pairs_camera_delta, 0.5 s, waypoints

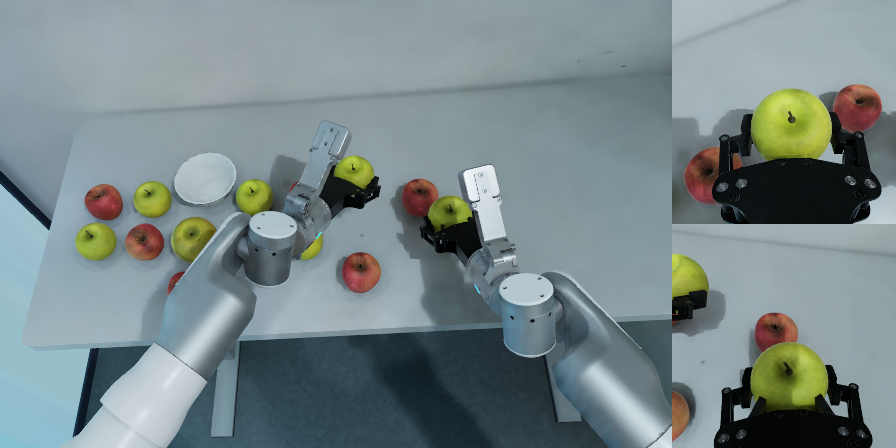R 176 -7 895, -17 -45 88, 96 -26 6, 64. L 27 -74 933, 43 -43 79, 89 35 -29, 63. Camera 874, -8 -51 -85

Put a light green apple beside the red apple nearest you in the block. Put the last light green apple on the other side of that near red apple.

R: position x=-119 y=+19 z=-26 rotation rx=-0.9 ry=-7.8 rz=-12.4 grip=-41 | L: position x=-142 y=+50 z=-28 rotation rx=-0.6 ry=-3.0 rz=-4.7 grip=-41
